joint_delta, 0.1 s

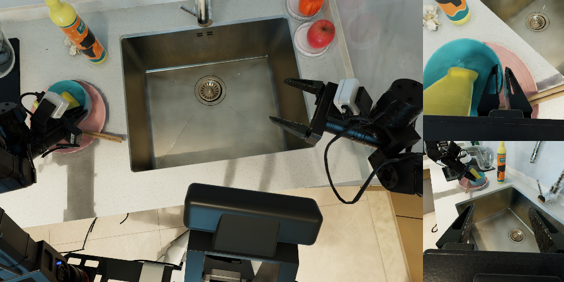R joints 19 95 -50 -47 55 -20, 384 -81 229, 26 96 -13, 96 -27 -6, 74. L joints 25 101 -21 -60 -42 30, 362 379 55, 73 -32 -61, -46 -88 -9, 6. Camera 205 33 716, 18 2 -98, 12 -99 0

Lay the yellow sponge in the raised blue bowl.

R500500500500500500501 L497511502492502498494
